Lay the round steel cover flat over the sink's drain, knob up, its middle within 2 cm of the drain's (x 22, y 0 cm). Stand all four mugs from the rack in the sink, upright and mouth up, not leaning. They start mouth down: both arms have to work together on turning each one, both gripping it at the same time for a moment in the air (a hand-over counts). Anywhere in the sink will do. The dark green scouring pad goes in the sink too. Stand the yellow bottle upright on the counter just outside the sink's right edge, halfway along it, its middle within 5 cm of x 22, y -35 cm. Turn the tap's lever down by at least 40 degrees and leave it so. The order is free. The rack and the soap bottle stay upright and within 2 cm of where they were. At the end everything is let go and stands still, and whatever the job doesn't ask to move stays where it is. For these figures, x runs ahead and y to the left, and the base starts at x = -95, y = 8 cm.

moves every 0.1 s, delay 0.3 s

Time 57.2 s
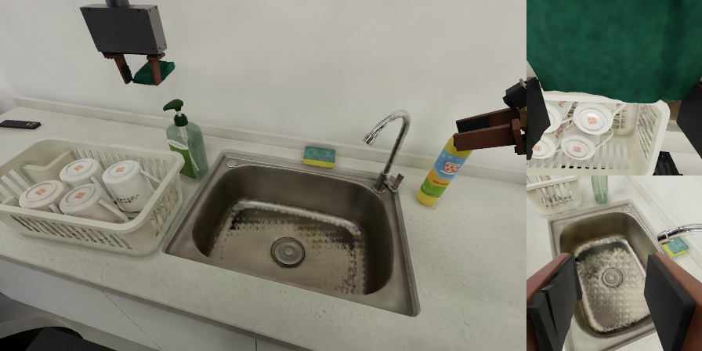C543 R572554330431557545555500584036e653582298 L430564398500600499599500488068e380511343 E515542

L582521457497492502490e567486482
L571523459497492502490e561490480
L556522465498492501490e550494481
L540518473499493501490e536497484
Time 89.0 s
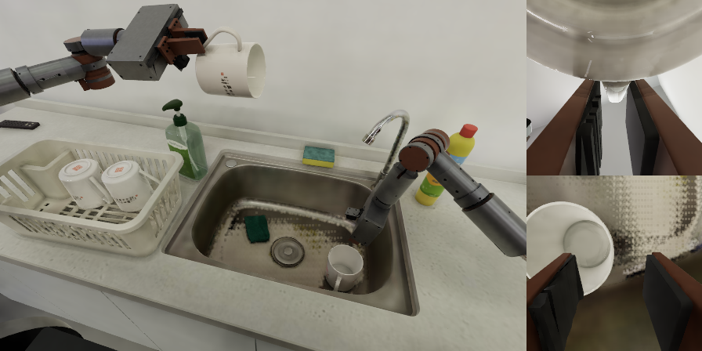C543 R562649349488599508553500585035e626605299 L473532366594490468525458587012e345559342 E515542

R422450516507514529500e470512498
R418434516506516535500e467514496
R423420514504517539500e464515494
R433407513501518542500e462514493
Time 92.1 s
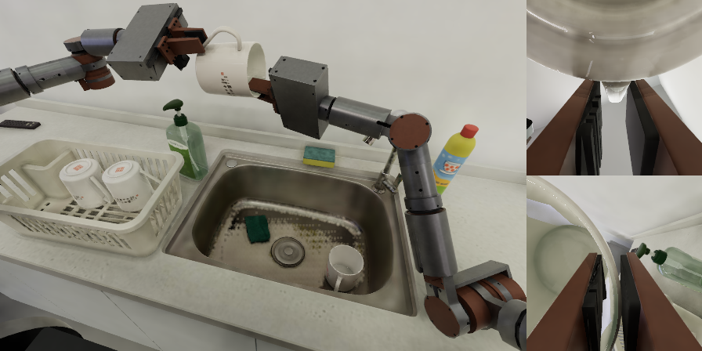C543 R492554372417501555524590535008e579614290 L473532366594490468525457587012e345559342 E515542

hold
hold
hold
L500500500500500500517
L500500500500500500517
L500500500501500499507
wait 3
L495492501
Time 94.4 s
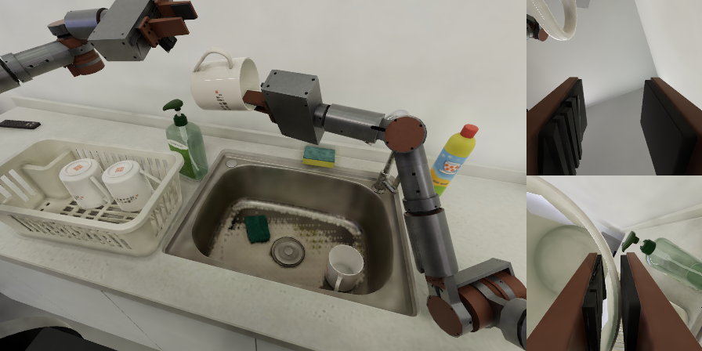C543 R489564369415511552535585540008e582614290 L468524367594489468525458587029e344557341 E515542

R549645475501483451493e545500505
R573637473498482452493e545498504
R587619475496484456493e542496503
R588593478495487463493e536495501
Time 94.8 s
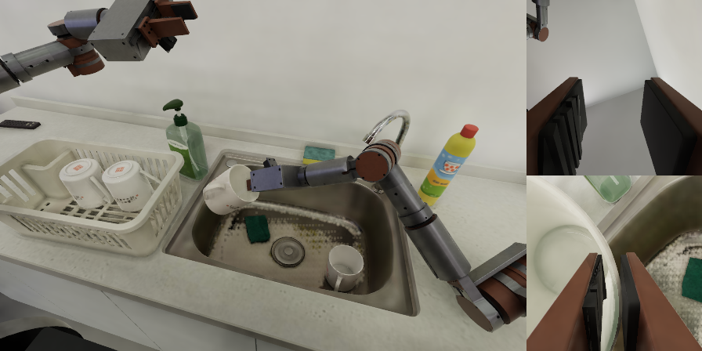C543 R494619358430562536569545557008e597616293 L468524367594489468525458587029e344557341 E515542

R575564483495490472493e528495500
R547536489496494484493e517496500
R519513496498498494493e507498500
R504502499
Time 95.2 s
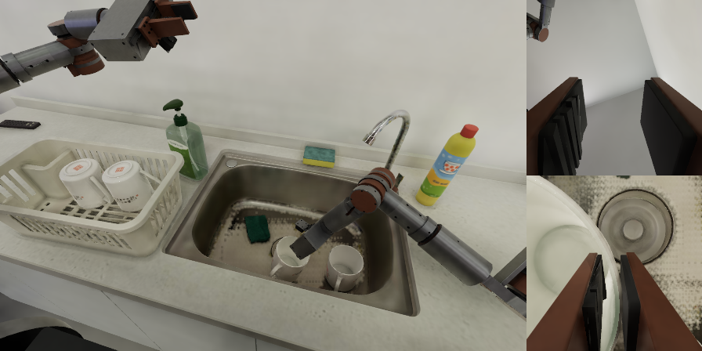C543 R529665349472594520569505573008e613615294 L468524367594489468525458587029e344557342 E515542

hold
hold
hold
R500500500500500500523
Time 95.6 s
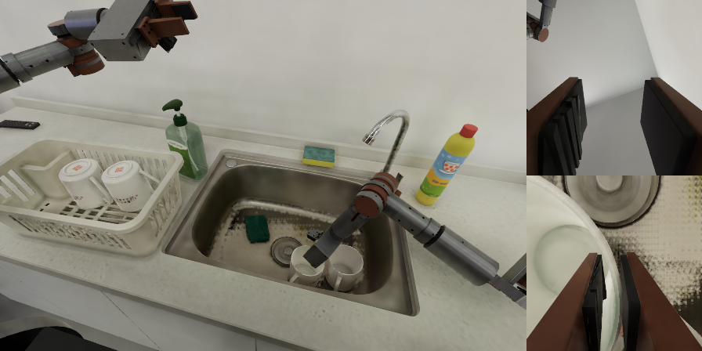C543 R536670348479596518567501574008e617614295 L468524367594489468525458587029e344557341 E515542

R500500500501500500523
R500500500500500500511
hold
hold
hold
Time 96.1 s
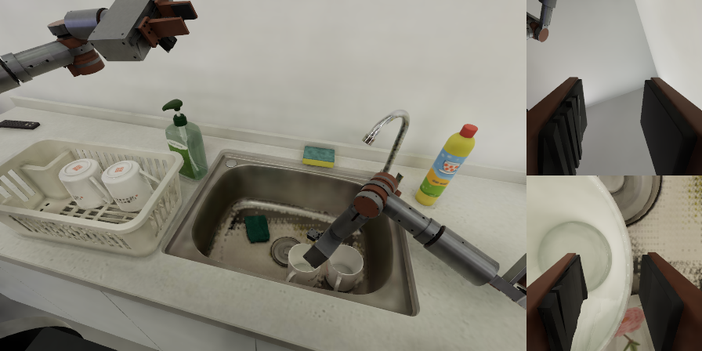C543 R536670347479596518567501575030e617614295 L468524367594489468525458587029e344557341 E515542

R500489500
R500478500
R499462501501500500505
R499452501501500500505
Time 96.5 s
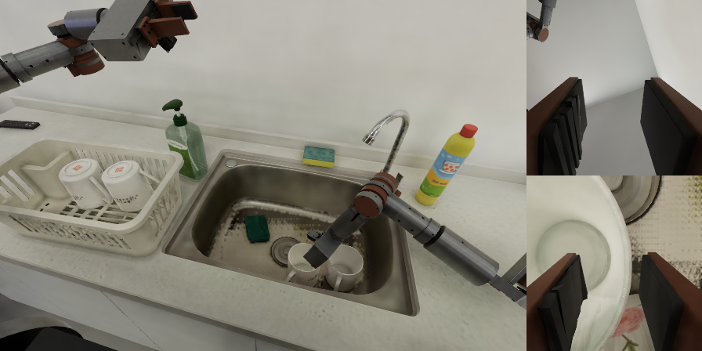C543 R537670347479596517567501575030e617613295 L468524367594489468525458587029e344557341 E515542

R499459502
R500471502
R500486501
R500496501
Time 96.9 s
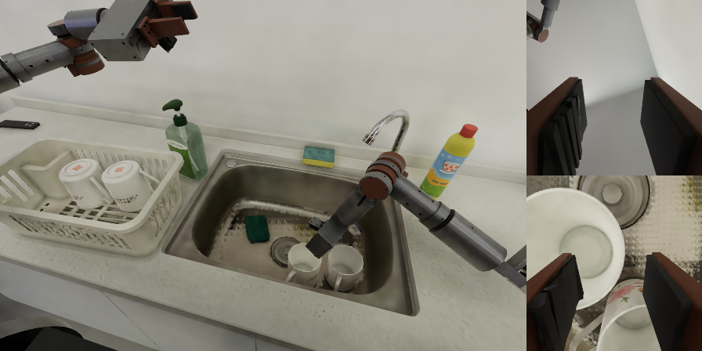C543 R536654347479596518566500575035e616607299 L468524367594489468525458587029e344557341 E515542

hold
hold
L502502497500501502500e501498500
L507510491500502506500e503493502
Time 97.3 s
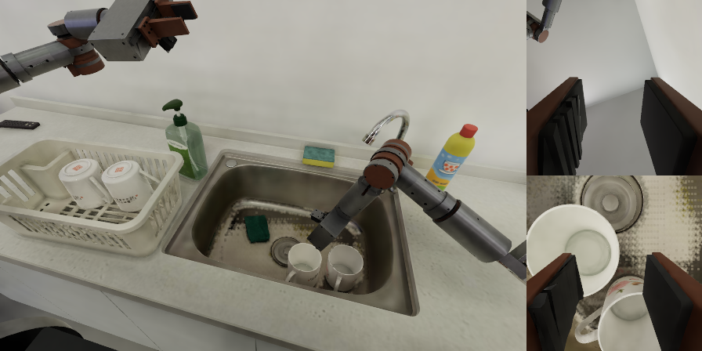C543 R536649347479596518566500575035e616604300 L468524367594489468525458587029e345556342 E515542

L514520484500504512500e506487503
L518531477499506518500e510480505
L517540474499507524500e513473505
L513548474500505529500e514467504
L506553478501502533500e514463501
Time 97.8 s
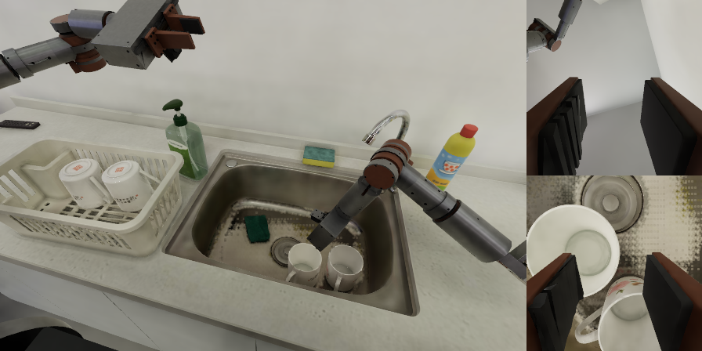C543 R536649347479596518566500575035e616604300 L472530363593501464534463586029e346552342 E515542

L495557484501500536500e514459497
L482558493502496538500e513455493
L469554503504491539500e511453488
L458547512506486538500e509453483
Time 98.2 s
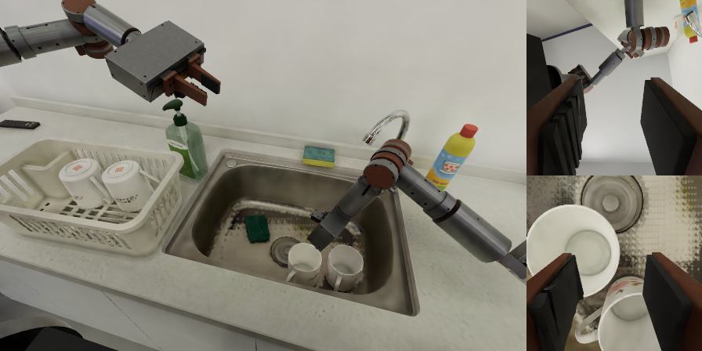C543 R536649347479596518566500575035e616604300 L476556352578547458552490585029e352536343 E515542

L448538518507482536500e506455479
L440527522508480534500e504458476
L436516524509479531500e503462475
L436507523509479526500e501467474
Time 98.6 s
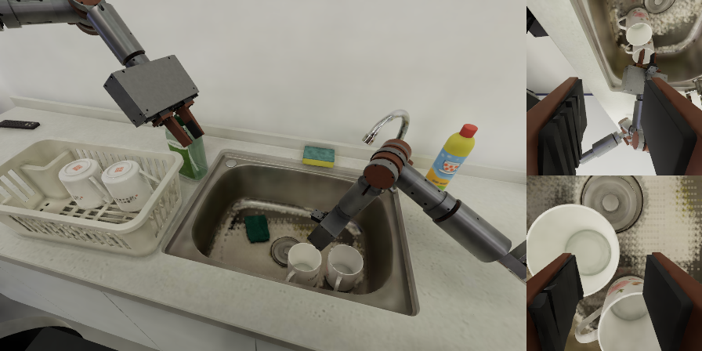C543 R536649347479596518566500575035e616604300 L461576354550582471537510592029e357520338 E515542

L441500519509480521500e499472475
L450496515508483517500e499478478
L463495510506487512500e500485484
L478496505503492507500e500491491
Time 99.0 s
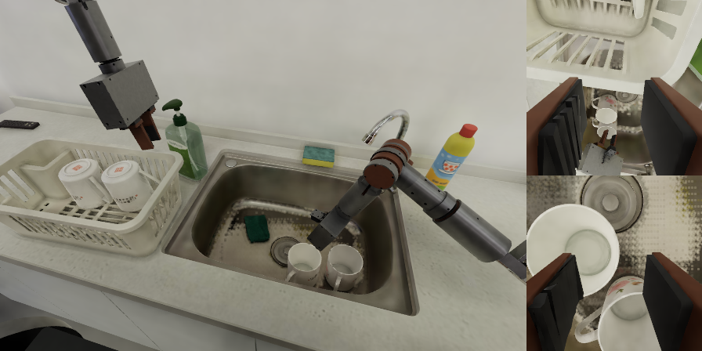C543 R536649347479596518566500575035e616604300 L434583363515599492502508600029e358505328 E515542

L492498502501498502500e500497496
hold
hold
hold
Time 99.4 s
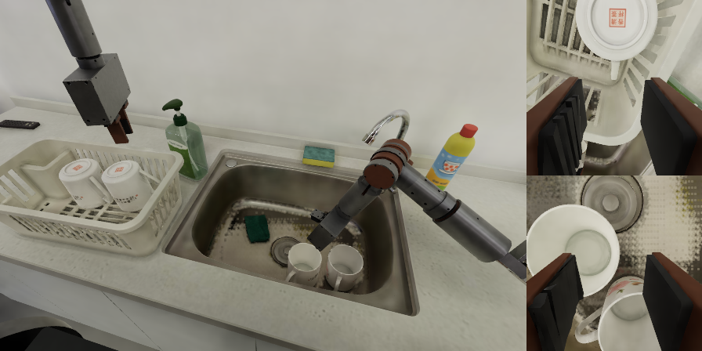C543 R536649347479596518566500575035e616604300 L420582366500600499485501599029e358499322 E515542

hold
L503517502e502506508
L510553505500502501500e506521526
L514579501499503501500e507534538
L511565495499503500500e505530530
L504529494e501514513
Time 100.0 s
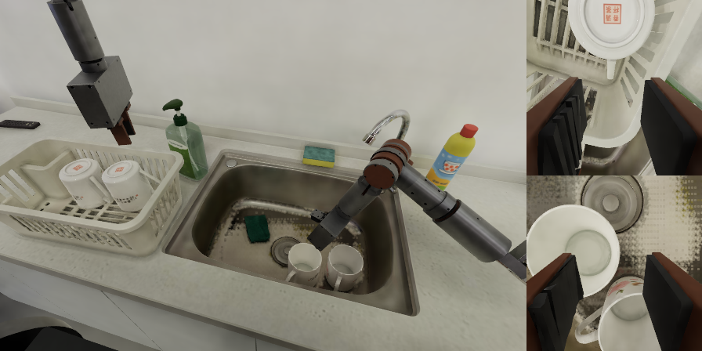C543 R536649347479596518566500575035e616604300 L422587368500600501486499599029e358501324 E515542

L501506498
hold
hold
hold
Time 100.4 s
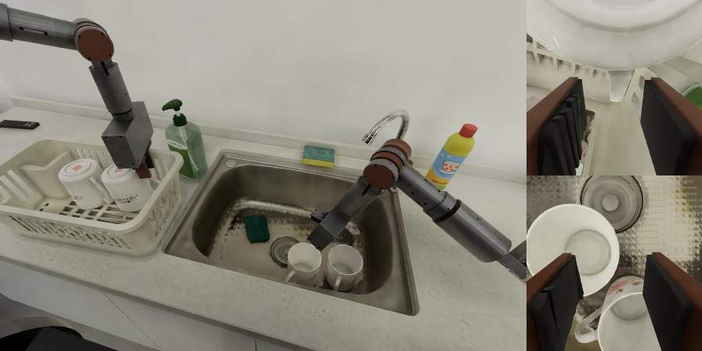C543 R536649347479596518566500575035e616604300 L425608367500600499489500599029e359510334 E515542

L501506500
L501512500
L500509500
L500508500
L500511501
L500508500499499500472
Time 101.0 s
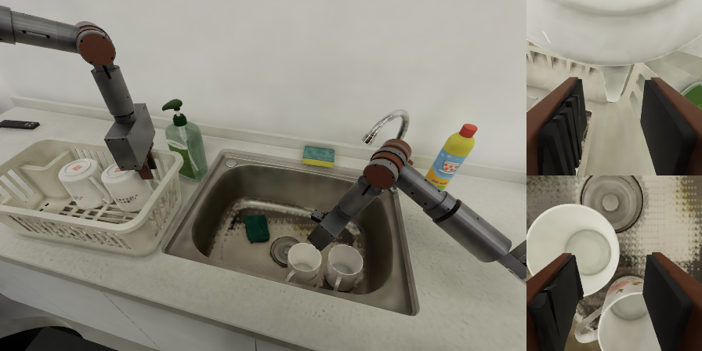C543 R536649347479596518566500575035e616604300 L426610367500600500489500599029e360511335 E515542

L500503499499499500472
L500500500500500500490
L500500500500500500490
L500500500500500500490
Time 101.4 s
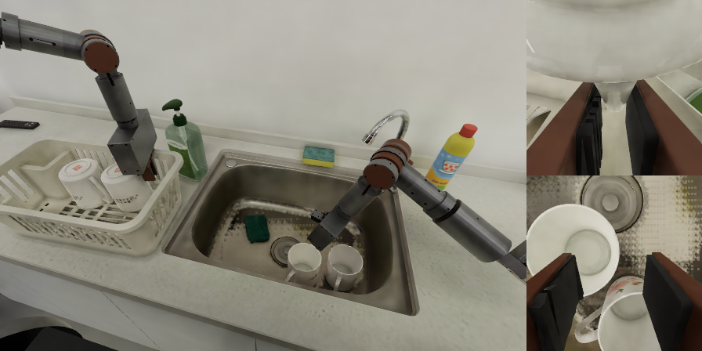C543 R536649347479596518566500575035e616604300 L426613367500600500489500599012e360512336 E515542

L500491500
L500481500
L499467500
L500454501
L502449502
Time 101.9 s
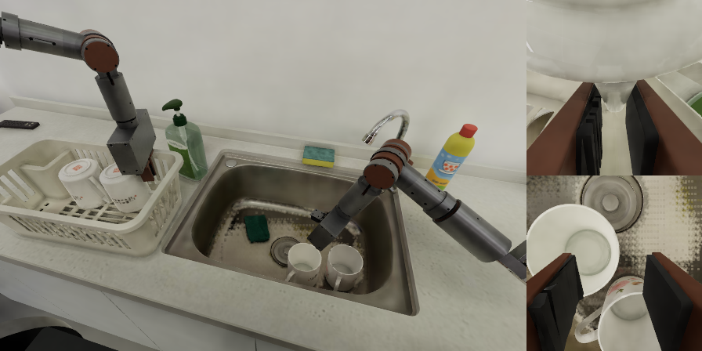C543 R536649347479596518566500575035e616604300 L425611367500600499488501599012e360511335 E515542

L502449502
L501449501
L501448500
L501449494500501496490
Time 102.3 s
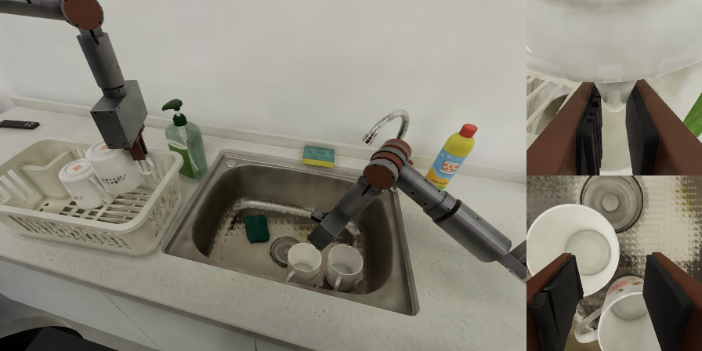C543 R536649347479596518566500575035e616604300 L425593367499600499488501599012e359505330 E515542

L502451489500502492490
L501454483500502489490
L501456479499503488490
L501467484499503490490
